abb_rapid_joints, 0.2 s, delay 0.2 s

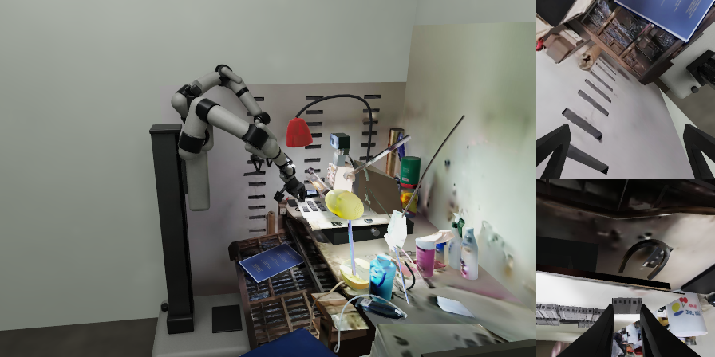R joints -70 32 -92 -95 -74 -16 -36, 456 -33 126, 48 16 -87, -31 95 0, 20. L joints -117 34 -127 -103 105 41 -7, 307 176 225, 1 1 -100, -71 -70 -1, 89. Camera 27 -1746 872, 15 93 -34, 99 -16 0
T_ROB_R: MoveAbsJ [-69.7,31.9,-92.3,-94.8,-74.2,-16.0,-36.0], vmax, fine, tool0;
T_ROB_R: g_MoveTo 20.2;
T_ROB_L: MoveAbsJ [-116.8,34.1,-126.6,-103.4,105.4,40.7,-6.8], vmax, fine, tool0;
T_ROB_L: g_MoveTo 89.2;

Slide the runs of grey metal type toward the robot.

T_ROB_R: MoveAbsJ [-70.1,34.4,-92.0,-97.9,-68.9,-12.6,-41.8], vmax, fine, tool0;
T_ROB_R: g_MoveTo 16.2;
